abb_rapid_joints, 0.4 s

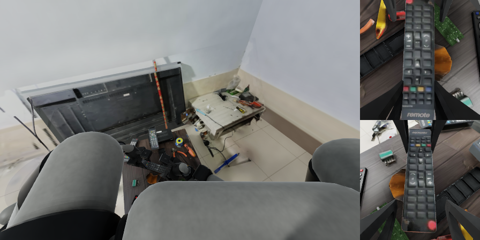R joints 12 22 -48 -105 -18 26 -26, 345 138 89, 24 73 -64, 95 -31 0, 63. L joints 7 50 -9 -93 -18 -26 -78, 374 236 88, -18 -53 -83, -95 32 0, 38. Torso joints 360. Base. Camera 63 59 755, 70 0 -71, 0 -100 1
T_ROB_R: MoveAbsJ [12.2,22.3,-48.1,-104.9,-18.2,26.0,-25.5], vmax, fine, tool0;
T_ROB_R: g_MoveTo 63.5;
T_ROB_L: MoveAbsJ [6.7,50.2,-8.7,-92.8,-18.2,-25.9,-77.9], vmax, fine, tool0;
T_ROB_L: g_MoveTo 37.6;
Set_torso [360.0];
Set_base [0.0,0.0,0.0];

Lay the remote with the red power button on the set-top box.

T_ROB_R: MoveAbsJ [12.1,22.3,-48.1,-104.8,-18.2,25.8,-25.6], vmax, fine, tool0;
T_ROB_R: g_MoveTo 42.4;
T_ROB_L: g_MoveTo 31.1;
